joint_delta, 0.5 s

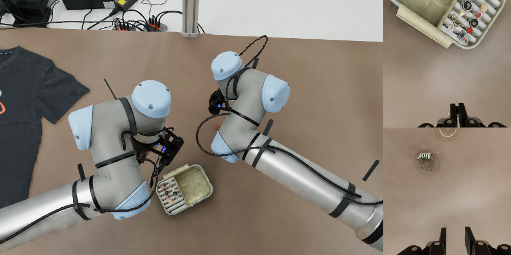R joints 43 -37 66 -108 110 -21, 556 -242 49, -16 -42 -89, 93 -36 0, 25. L joints -33 -140 -87 -71 -111 56, 432 105 99, -11 19 -98, -87 45 19, 7. Camera 211 -28 844, 40 -1 -92, 3 -100 3

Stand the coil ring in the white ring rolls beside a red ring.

R489530467513501514501 L476565475393332591493
